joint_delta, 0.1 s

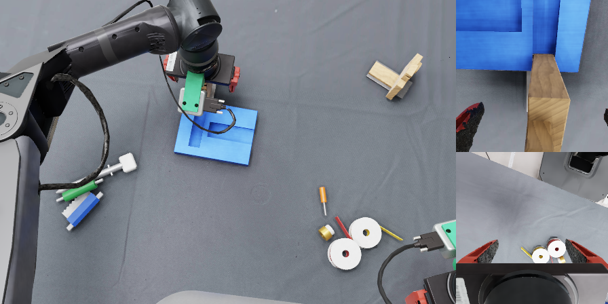R joints 39 119 -22 2 -90 78, 194 -266 194, -11 1 -99, -32 95 4, 98. L joints -27 168 -111 13 81 127, 528 114 67, 0 -1 -100, 9 100 -1, 97. Camera 206 41 921, 22 2 -97, 9 -100 0

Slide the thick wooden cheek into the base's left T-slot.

L495493514498497490501
